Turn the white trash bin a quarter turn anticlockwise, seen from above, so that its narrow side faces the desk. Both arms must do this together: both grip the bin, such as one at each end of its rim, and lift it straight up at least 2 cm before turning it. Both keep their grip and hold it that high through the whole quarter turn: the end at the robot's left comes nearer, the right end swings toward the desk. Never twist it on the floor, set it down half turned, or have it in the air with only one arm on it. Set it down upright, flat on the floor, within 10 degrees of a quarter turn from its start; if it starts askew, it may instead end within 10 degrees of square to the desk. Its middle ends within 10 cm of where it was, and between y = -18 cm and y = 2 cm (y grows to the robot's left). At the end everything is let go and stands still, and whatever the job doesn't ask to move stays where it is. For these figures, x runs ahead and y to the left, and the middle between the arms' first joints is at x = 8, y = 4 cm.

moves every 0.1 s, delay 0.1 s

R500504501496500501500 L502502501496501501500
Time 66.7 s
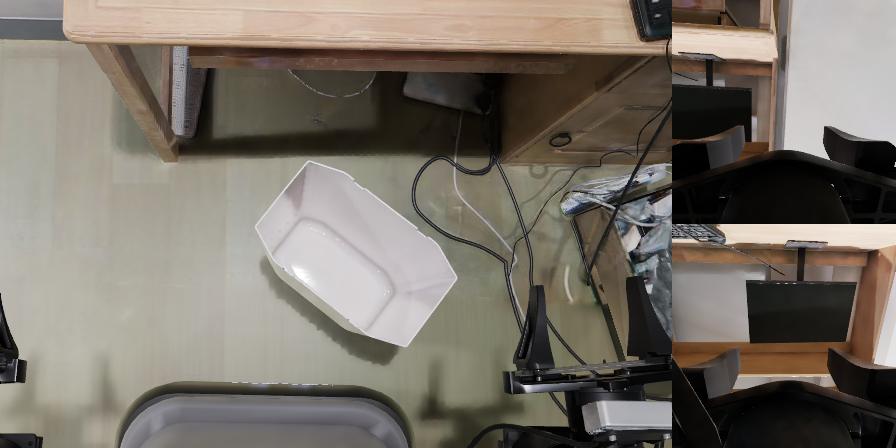C580 R569658261493500600400502493086 L424665263499512599400505498086

R500508502492501502500 L505504502492503502500
R501514503485501504500 L508507504486505504500
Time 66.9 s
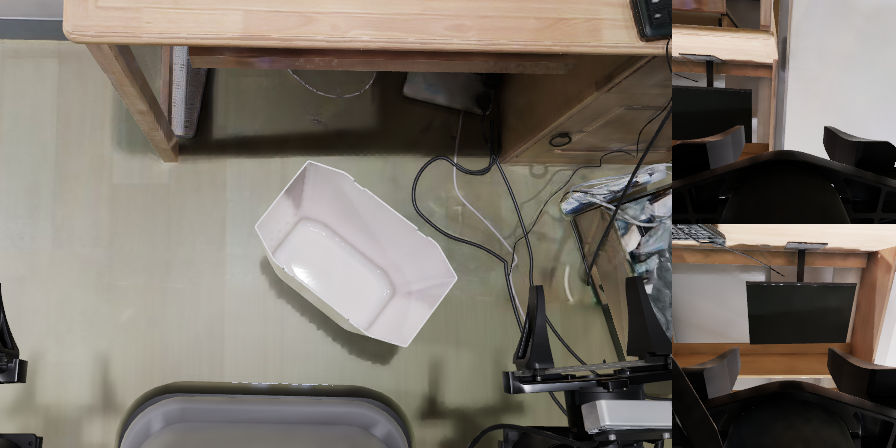C580 R569658261493500600400502493086 L424666263499513599400505499086

R501517504481502506500 L510505505483507506500
R501515504479502506500 L511499507483508506500
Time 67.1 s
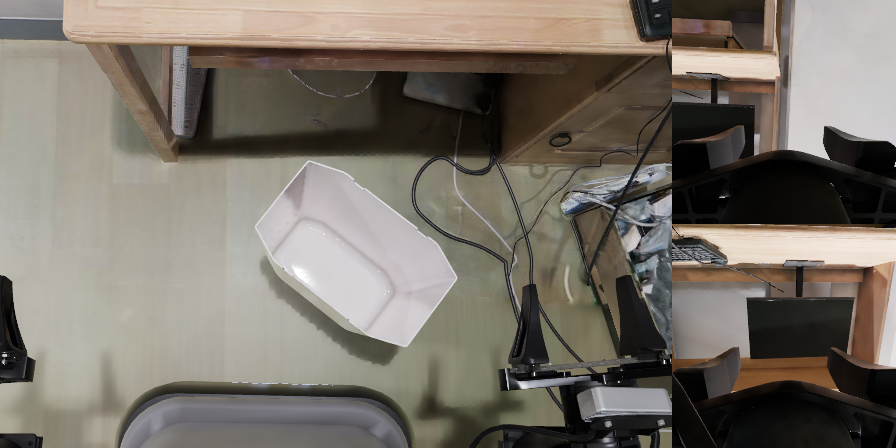C580 R569665262493512599400500493086 L426672263502526597400504501086

R500508504480503507500 L510496509484508505500
R499507505481503507500 L509497512485507503500
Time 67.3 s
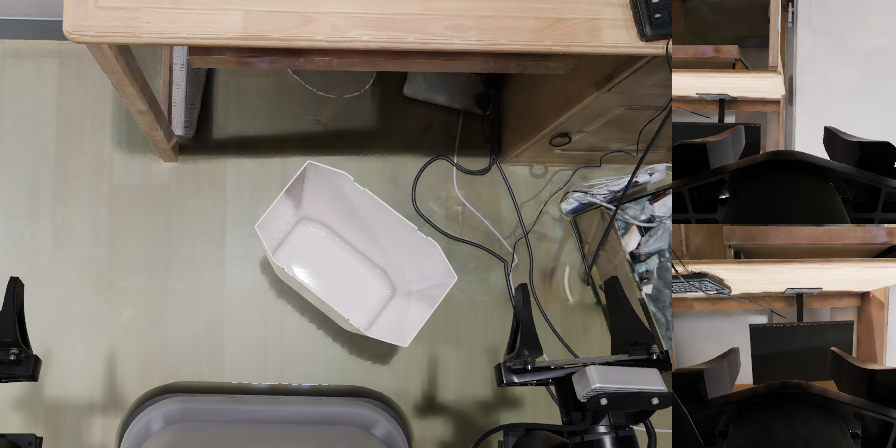C580 R569670262493526596400496494086 L427674263505537593400501505086

R499508506481503507500 L507499513485506502500
R498510506480503507500 L507500515485506502500
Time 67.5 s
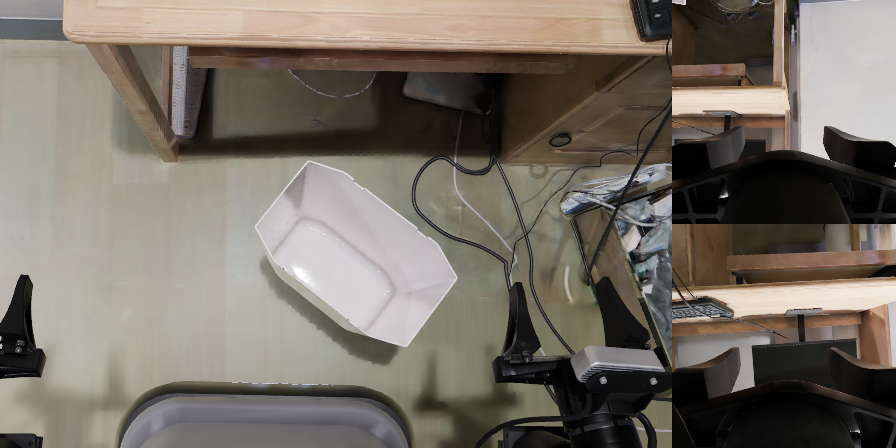C580 R569674262493538592400493496086 L428677264507548588400500508086

R498511506480504506500 L508501517485506501500
R499512507480505506500 L511504519485507499500
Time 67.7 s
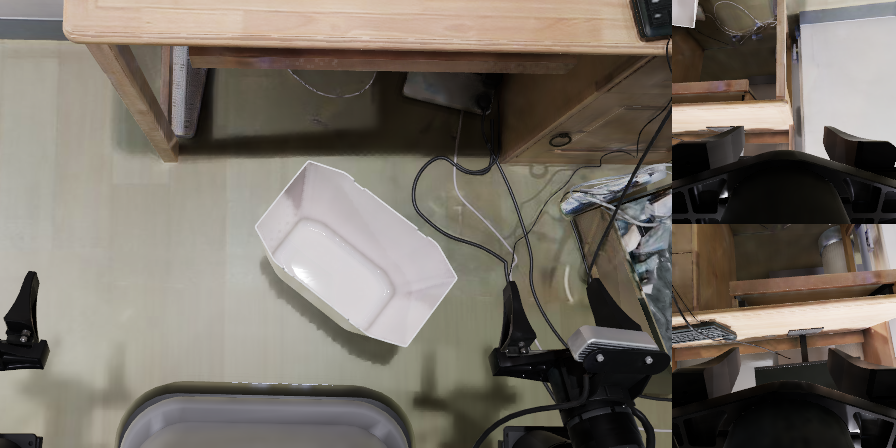C580 R568678262493550587401490498086 L429680265509557582401499511086

R499514508480506506500 L513506520485507499500
R500515509480506506500 L519508521486509499500
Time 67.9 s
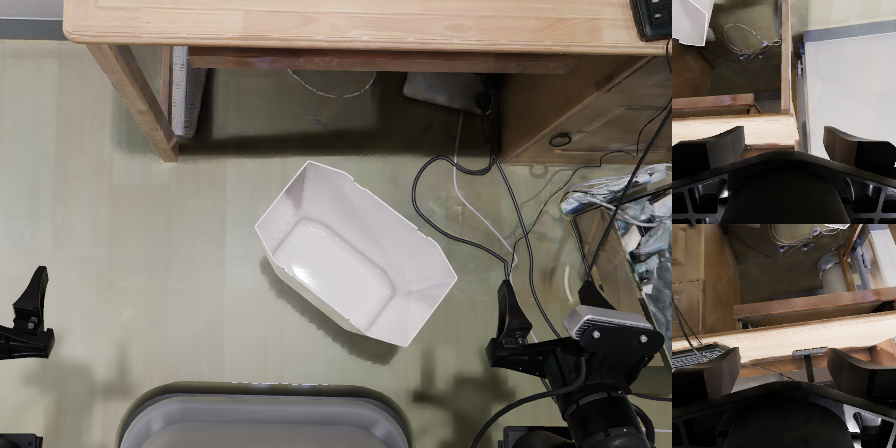C580 R568682262494560580401486502086 L431683267512566575401500515086

R500516509481506506500 L523510522486509499500
R500517509481506505500 L528512523487511500500
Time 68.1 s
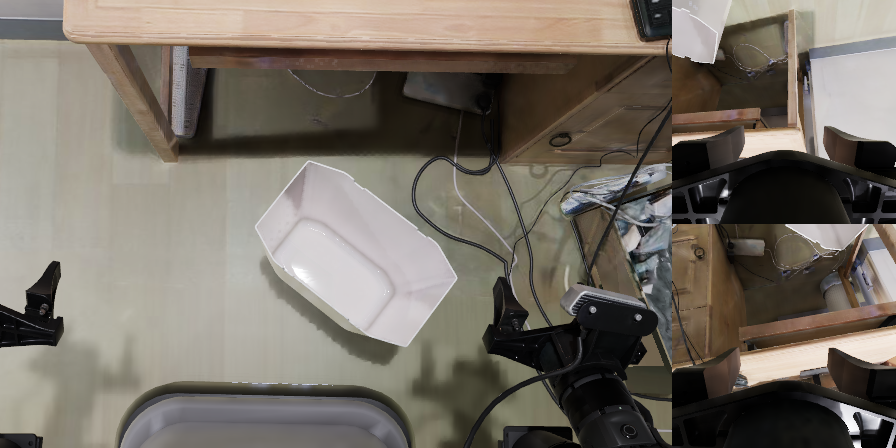C580 R568687262494570571402484508086 L433687269515573566402502520086

R500518510482506506500 L531513523488511500500
R500509510488505505500 L524505519493508500500
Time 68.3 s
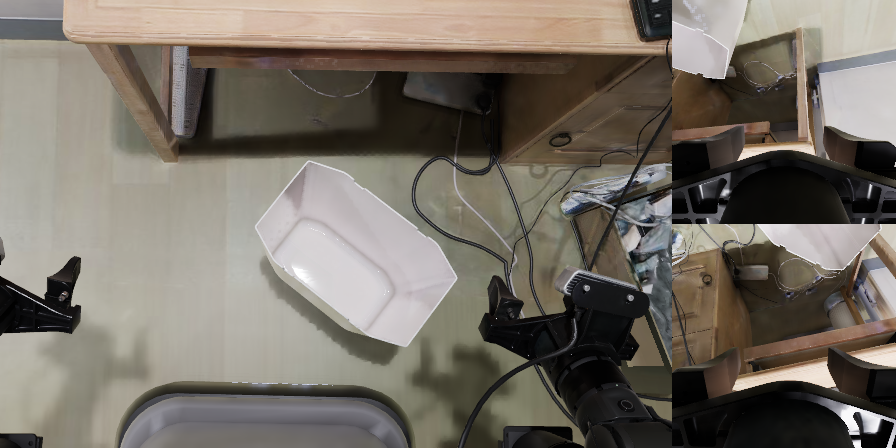C580 R568692262494578562402483513086 L437691271518580557403504526086

R500508511490505505500 L526506517494508501500
R500511512489504505500 L530509518493509501500
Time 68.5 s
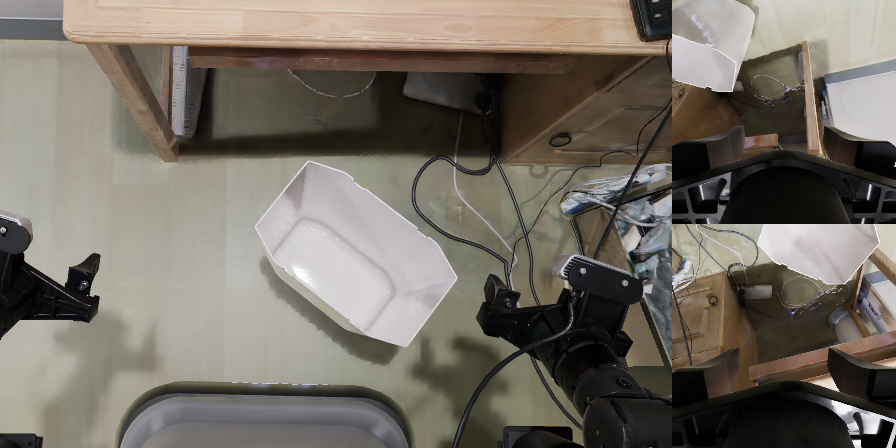C580 R568695262494583556403482517086 L440694272520583552405504529086

R500511511489504504500 L530509517493509501500
R498513511489504504500 L530511518494508502500
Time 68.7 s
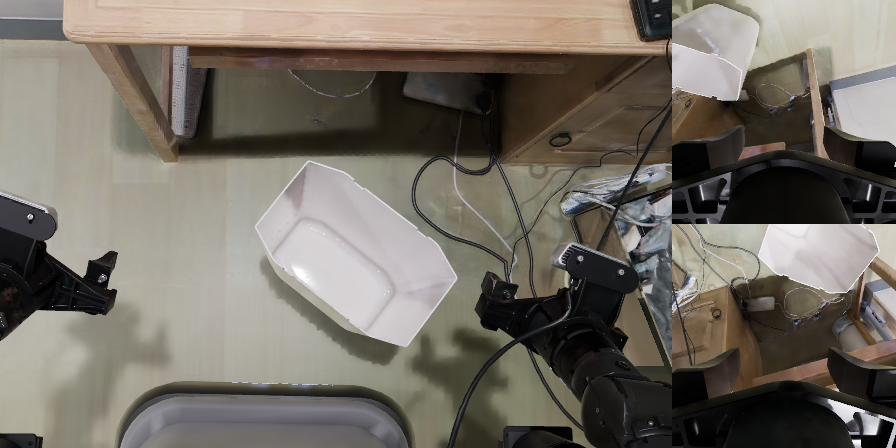C580 R568698262493587549404481521086 L445699274521587544406505535086

R498516511488505505500 L532514518494508502500
R497517511487505506500 L531515518494507502500
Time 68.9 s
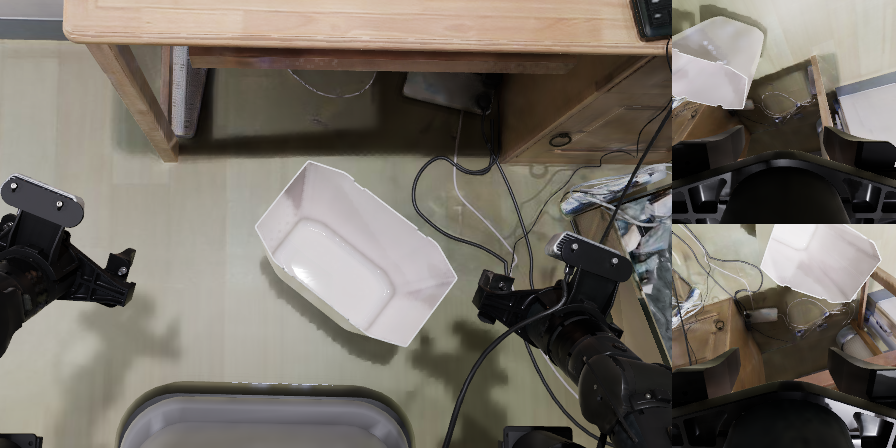C580 R568702263493590542405481524086 L449703276521590539408505538086

R496519510488504505500 L531517519494506502500
R496520509488503505500 L530518520494505502500
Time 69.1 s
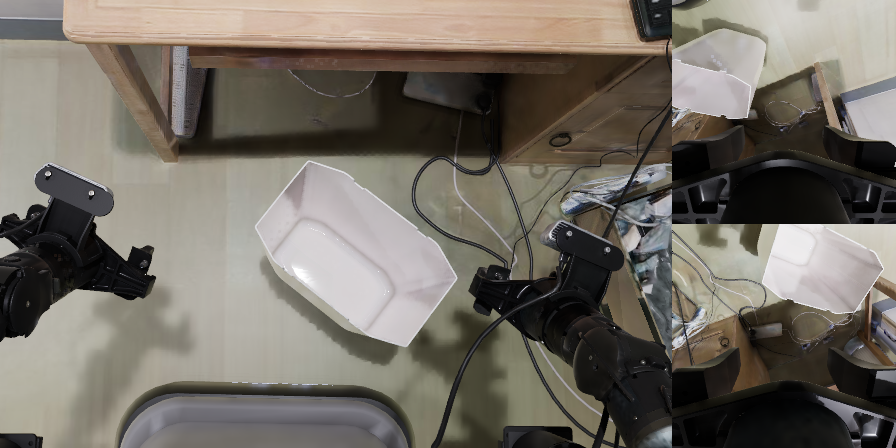C580 R568707263492594534406481529086 L453708278520592533409505542086

R495522509487503505500 L530520521495505502500
R495512508491502504500 L522508517498503501500
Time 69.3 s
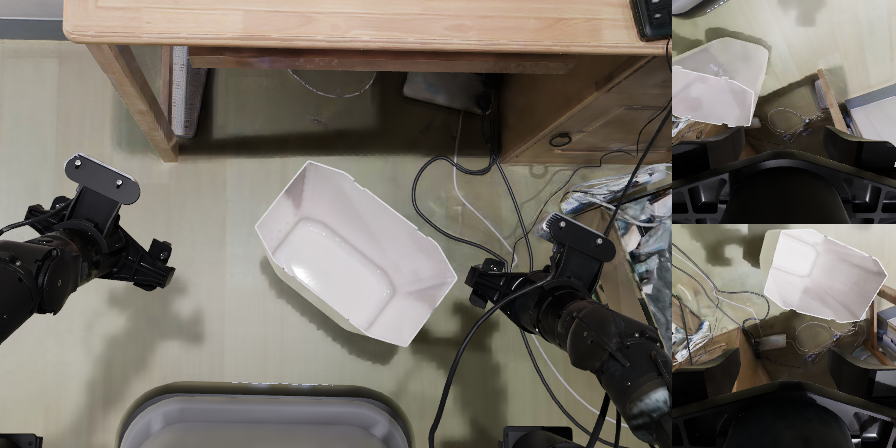C580 R568711264491596527407482532086 L457714280518594528410505543086

R495512507492503504500 L523508516498503500500
R495516505491503504500 L526512516497504500500
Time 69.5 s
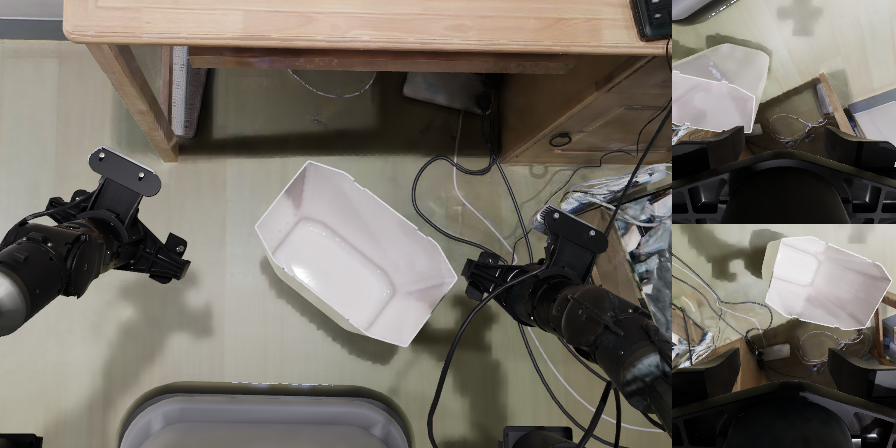C580 R568714264491597522408483535086 L460718281517595525411504545086

R494521505489503505500 L530517518496504501500
R494513505492502505500 L523507515498503500500
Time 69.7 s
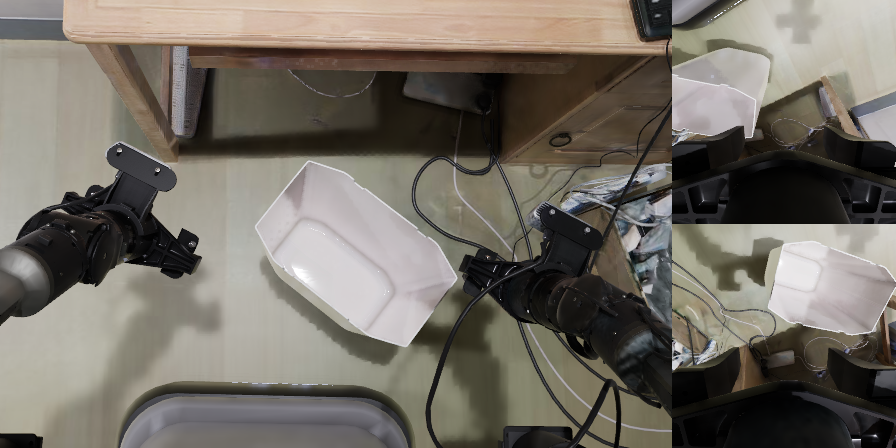C580 R568718264491598517409485538086 L463723283516596521412504547086

R493513505492502505500 L524506515498502500500
R493516504491502505500 L526510515498504501500
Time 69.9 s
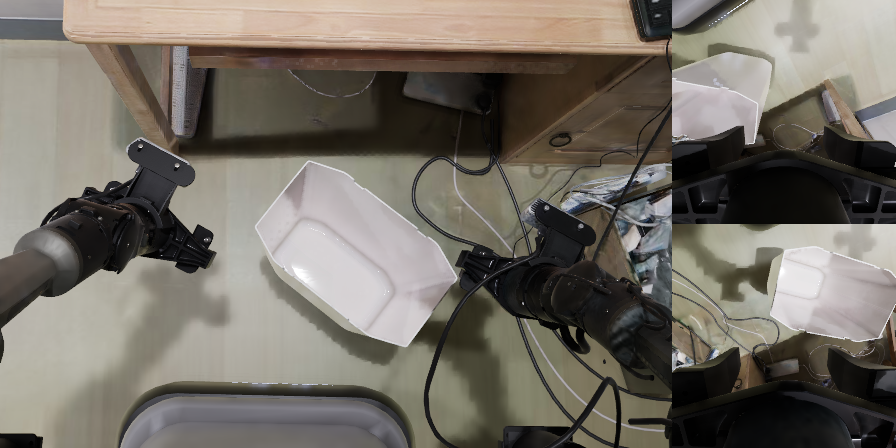C580 R568722265490599513409486540086 L466728284514597519412504547086

R492521504490503505500 L530516516497504501500
R492513504493502505500 L523506512498503500500
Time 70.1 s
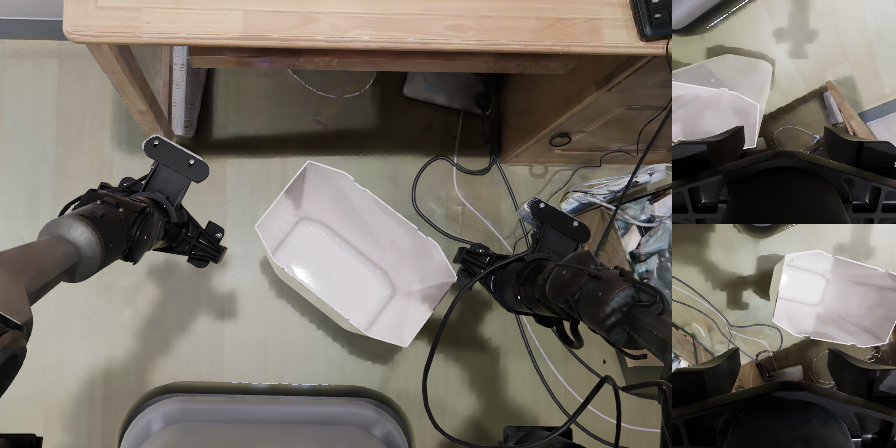C580 R568725265490599509410487541086 L468731286514598517413504548086

R492513503493502505500 L523505512498503500500
R491517502492502506500 L526508514497503501500
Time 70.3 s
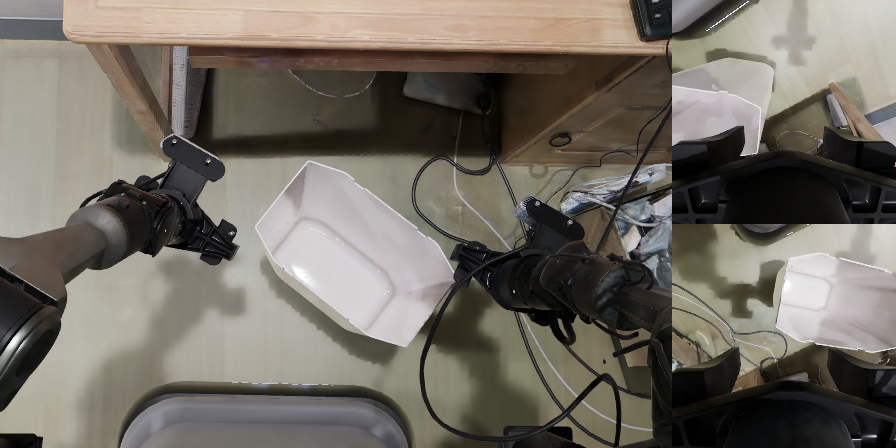C580 R568729265490599505411489544086 L471737287512598515413503550086

R490522502490503506500 L530514515497504501500
R490513503493502506500 L523503511498503501500
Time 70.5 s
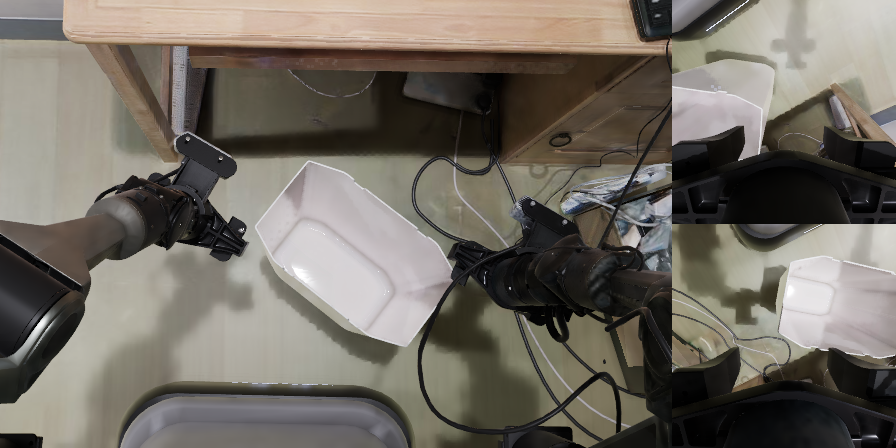C580 R568734265490600500412492546086 L475743289511599512414503551086

R489513503493502506500 L522503511498503501500
R488517502492503507500 L525506514497503501500
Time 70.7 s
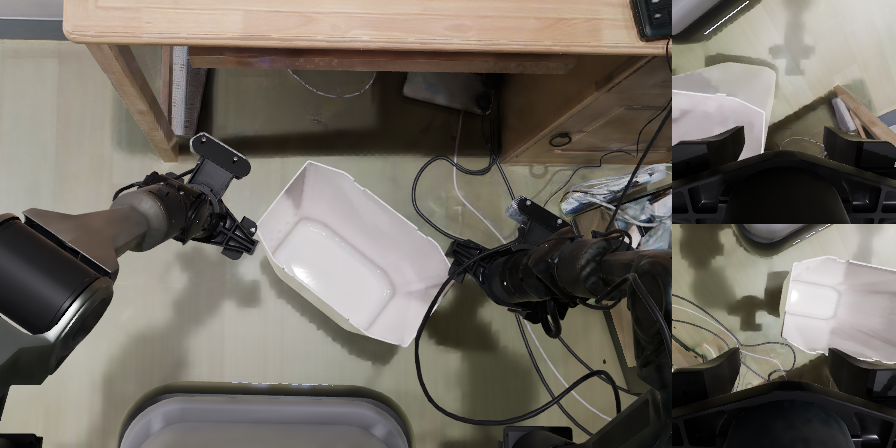C580 R568738265491600496412494548086 L477748289510599510415503553086

R487523501491503507500 L529511516497504501500
R488513502494502507500 L523501512498503501500
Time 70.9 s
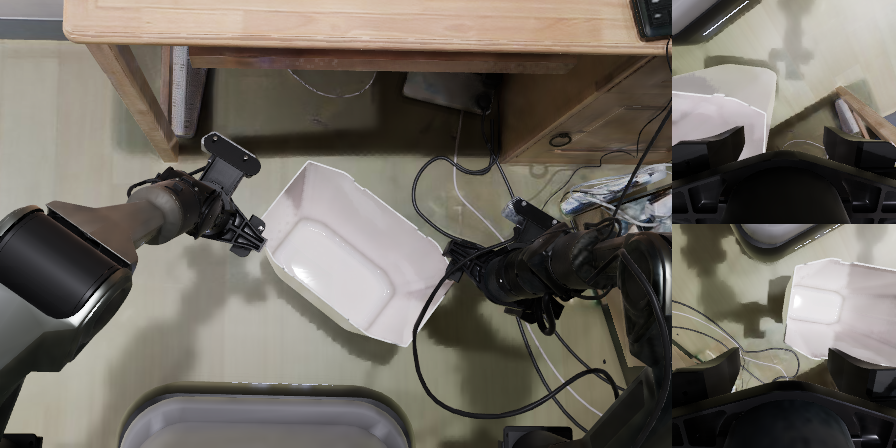C580 R568743264491599492413496550086 L480753291509599508416503554086

R487514502494503507500 L524500513498503501500
R486519502493503507500 L526503516498503501500
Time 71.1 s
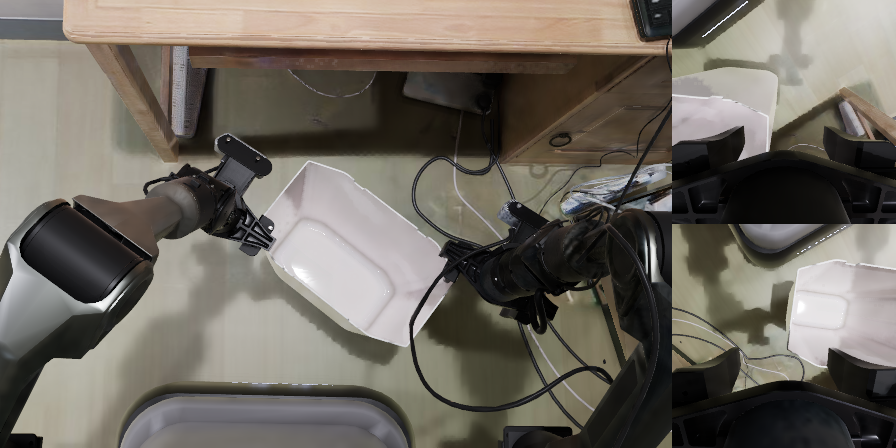C580 R568747263491599489414498551086 L482758291507600507416503555086

R485526502491504508500 L530508518497503502500
R485515503494503508500 L524497514498502501500
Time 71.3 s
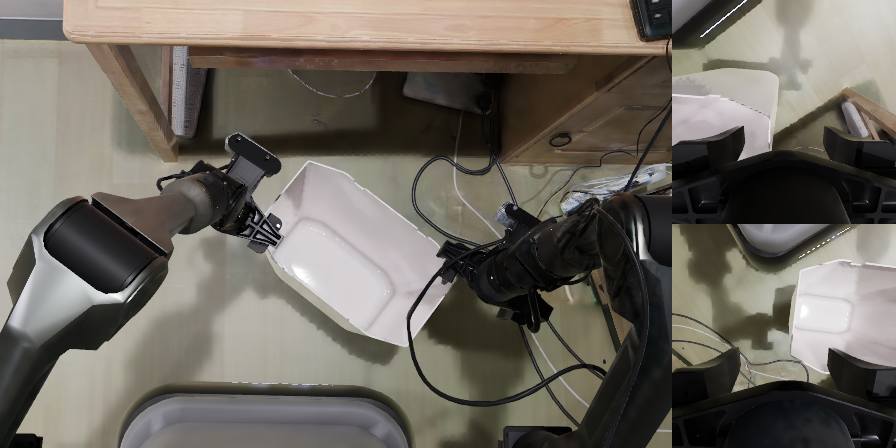C580 R568750263490599486415499552086 L484762292507600505417503556086

R483517502494504508500 L524496515498503501500
R482521501493504509500 L526497518498503501500
